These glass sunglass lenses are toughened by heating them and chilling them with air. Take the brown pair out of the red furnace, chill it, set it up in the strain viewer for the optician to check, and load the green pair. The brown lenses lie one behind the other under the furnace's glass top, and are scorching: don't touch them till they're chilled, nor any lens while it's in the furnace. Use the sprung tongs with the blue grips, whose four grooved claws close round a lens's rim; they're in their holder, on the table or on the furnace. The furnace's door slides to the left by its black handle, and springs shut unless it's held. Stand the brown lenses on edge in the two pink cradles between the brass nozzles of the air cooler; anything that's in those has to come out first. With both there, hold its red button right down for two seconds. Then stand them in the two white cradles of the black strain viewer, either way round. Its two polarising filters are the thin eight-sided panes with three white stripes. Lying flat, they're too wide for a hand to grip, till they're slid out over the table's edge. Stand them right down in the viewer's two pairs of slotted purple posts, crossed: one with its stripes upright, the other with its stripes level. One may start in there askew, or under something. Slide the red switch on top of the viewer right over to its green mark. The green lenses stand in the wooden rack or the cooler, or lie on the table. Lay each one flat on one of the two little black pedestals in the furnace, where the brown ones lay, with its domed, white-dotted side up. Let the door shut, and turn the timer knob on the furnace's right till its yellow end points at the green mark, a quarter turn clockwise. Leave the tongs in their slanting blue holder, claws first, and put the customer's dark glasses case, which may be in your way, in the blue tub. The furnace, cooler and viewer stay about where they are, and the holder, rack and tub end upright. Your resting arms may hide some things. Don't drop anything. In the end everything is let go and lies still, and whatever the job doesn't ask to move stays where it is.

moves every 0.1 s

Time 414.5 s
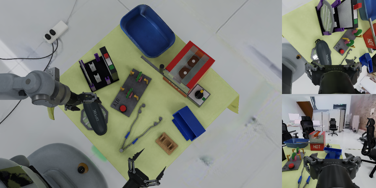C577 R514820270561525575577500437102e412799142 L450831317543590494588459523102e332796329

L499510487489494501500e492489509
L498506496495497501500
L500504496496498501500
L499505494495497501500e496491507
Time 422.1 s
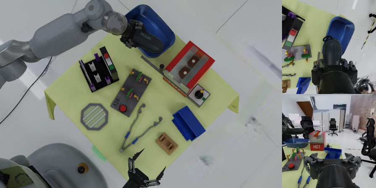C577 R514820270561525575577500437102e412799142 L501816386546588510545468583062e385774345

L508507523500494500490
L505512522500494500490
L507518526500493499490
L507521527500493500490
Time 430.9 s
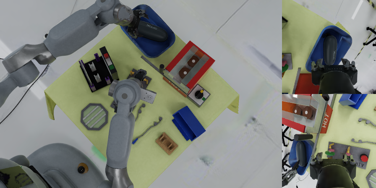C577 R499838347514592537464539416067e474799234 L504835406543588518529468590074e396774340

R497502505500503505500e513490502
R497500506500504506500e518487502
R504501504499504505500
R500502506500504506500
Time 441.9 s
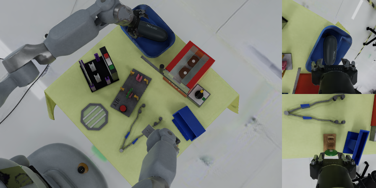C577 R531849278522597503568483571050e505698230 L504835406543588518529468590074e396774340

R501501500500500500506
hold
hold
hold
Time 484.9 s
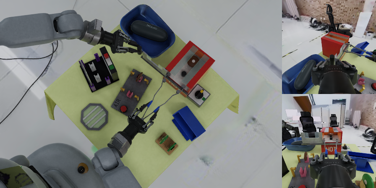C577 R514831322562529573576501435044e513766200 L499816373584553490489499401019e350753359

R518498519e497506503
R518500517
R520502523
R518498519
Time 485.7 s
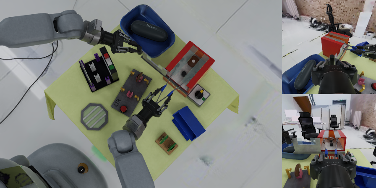C577 R527831337562529573576501435044e511768207 L499816373584553490489499401019e350753359

R509501508
R507501510
R508500510
R508499508
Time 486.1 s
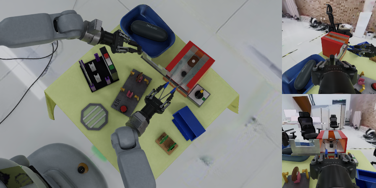C577 R530831340562529573576501435044e511769208 L499816373584553490489499401019e350753359

R507500507
R506499506
R505499506
R506499506
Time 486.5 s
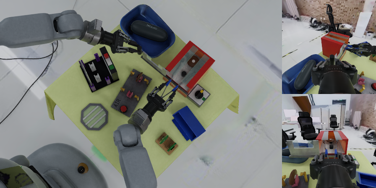C577 R532831342563529572576501434044e511769210 L499816373584553490489499401019e350753359

R505500505
R503500503
hold
hold
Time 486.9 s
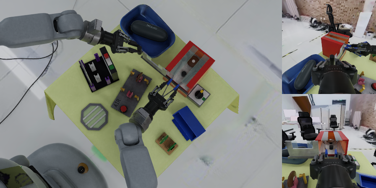C577 R533831343563529572575501434044e510769210 L499816373584553490489499401019e350753359

hold
hold
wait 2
R500500500500500500491
R501500501500500500491
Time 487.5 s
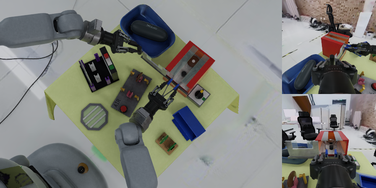C577 R533831343563529572576501434042e510769211 L499816373584553490489499401019e350753359

R501500501500500500490
R501500500500500500492
R500500500500500500492
R500500500500500500493
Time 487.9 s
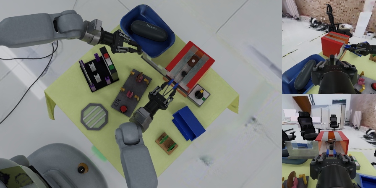C577 R533831344562529572576501435036e510769211 L499816373584553490489499401019e350753359

R500500500500500500492
R501500500500500500493
R501500500500500500491
hold
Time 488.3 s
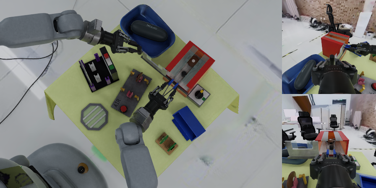C577 R533831344562529573576501435036e511768210 L499816373584553490489499401019e350753359

hold
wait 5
R493494492
R486488484
R479491477
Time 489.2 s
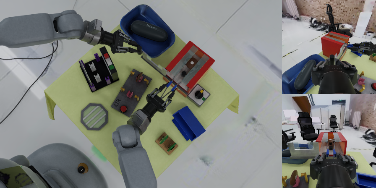C577 R530828340563529572575501434036e511768208 L499816373584553490489499401019e350753359

R475497473
R473502471
R480502480e498508484
R481502480e497509483
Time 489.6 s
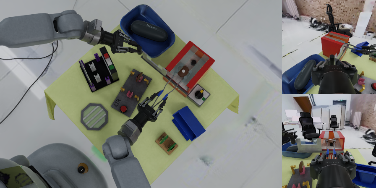C577 R522828331562529573576500435036e512768201 L499816373584553490489499401019e350753359

R479500474
R474502471
R480502480
R480501480500501503490
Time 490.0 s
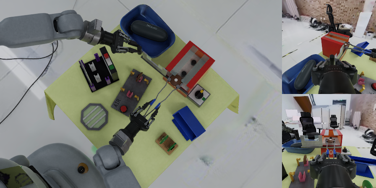C577 R514828321563529572575500434036e511770195 L499816373584553490489499401019e350753359

R477497477500502505490
R473498476500502505490e493512481
R478495487501505511490e493514488
R482494495500508517490
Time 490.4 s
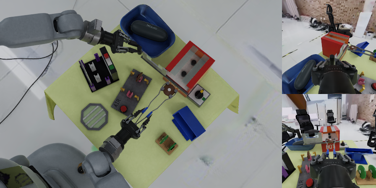C577 R506827314563538567570509429036e510773191 L499816373584553490489499401019e350753359

R486484505501508517490
R486484507502507518490
R489484508502508518490e496507509
R489484507502509517490e495508511
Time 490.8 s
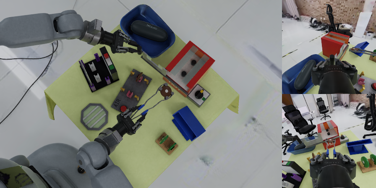C577 R501822316559554560556526422036e509774195 L499816373584553490489499401019e350753359

R487486507501508517490
R488487507501508518490
R490484508502509518490
R491484508502510517490
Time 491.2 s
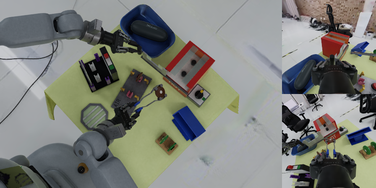C577 R496818317550568554538538416036e508776200 L499816373584553490489499401019e350753359

R491485508502510517490
R490486508502509518490e504490515
R491487507501509518490e507485514
R494484507501509516490
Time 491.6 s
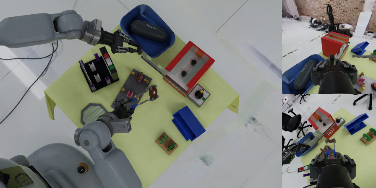C577 R492814320537579548516546413036e509773206 L499816373584553490489499401019e350753359

R492486507501509517490
R491488507501510517490e504488510
R492487507501510517490e506485509
R493486507501509517490
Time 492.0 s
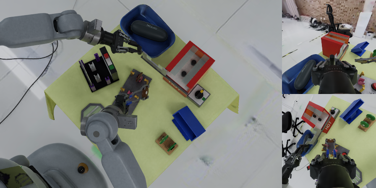C577 R487809322521587545492547412036e510769210 L499816373584553490489499401019e350753359

R492489506501509517490
R491492506500510518490e502495504
R490499506500509518490e501497502
R497501506500509514490
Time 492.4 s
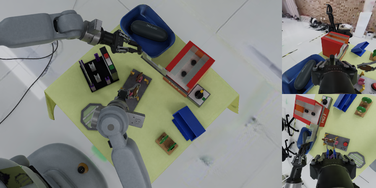C577 R483806325504590544470543415036e510769211 L499816373584553490489499401019e350753359

R497505502500507511490
R495506502500504508490
R495506502500504508490
R495507502500505508490
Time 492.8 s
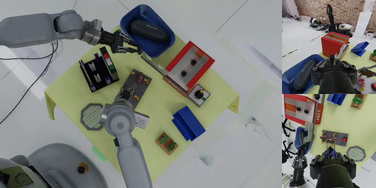C577 R482808326496590544460539417036e508773211 L499816373584553490489499401019e350753359

R495507502500505508490
R494507502499503507490
R497504501499502504490
hold
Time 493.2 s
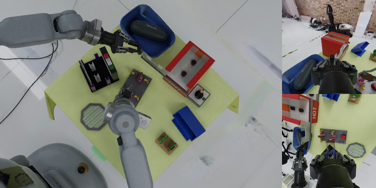C577 R480810326492589544454536419036e507775210 L499816373584553490489499401019e350753359

hold
hold
hold
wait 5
R501508501499500500490
